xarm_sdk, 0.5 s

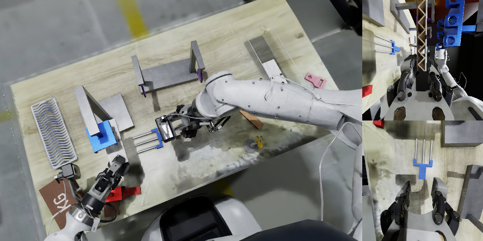R 411 -78 73, 6 56 -83, 100 -2 6, 54. L 367 100 166, 59 -80 -7, 0 -9 100, 20. Camera 219 -15 908, 24 -11 -96, -40 -91 0
right.set_servo_cartesian([411.0, -78.3, 72.7, 176.1, -34.2, 90.9])
right.set_gripper_position(383)
left.set_servo_cartesian([367.0, 100.2, 166.3, 93.9, -3.0, 36.1])
left.set_gripper_position(142)

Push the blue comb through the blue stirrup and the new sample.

right.set_servo_cartesian([413.7, -77.6, 63.7, 179.2, -34.7, 86.1])
right.set_gripper_position(374)
left.set_servo_cartesian([379.6, 106.1, 179.9, 91.5, -0.9, 39.5])
left.set_gripper_position(0)
